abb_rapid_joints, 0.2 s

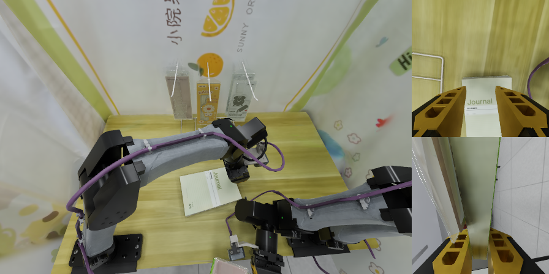R joints 77 90 18 12 -82 32, -114 -98 83, -95 30 -12, 11 -7 -99, 17. L joints -62 119 98 -52 8 19, 200 -91 86, 2 -31 -95, -99 -13 3, 43. Camera -14 54 620, 56 -7 -83, -7 -100 3
T_ROB_R: MoveAbsJ [76.9,89.9,17.7,12.1,-81.7,32.0], vmax, fine, tool0;
T_ROB_R: g_MoveTo 16.8;
T_ROB_L: MoveAbsJ [-62.0,119.0,97.7,-52.0,7.5,19.0], vmax, fine, tool0;
T_ROB_L: g_MoveTo 43.0;

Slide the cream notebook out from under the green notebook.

T_ROB_R: MoveAbsJ [77.3,89.6,18.8,9.6,-82.6,29.9], vmax, fine, tool0;
T_ROB_R: g_MoveTo 0.0;
T_ROB_L: MoveAbsJ [-64.3,125.2,102.8,-55.7,4.2,15.9], vmax, fine, tool0;
T_ROB_L: g_MoveTo 42.2;
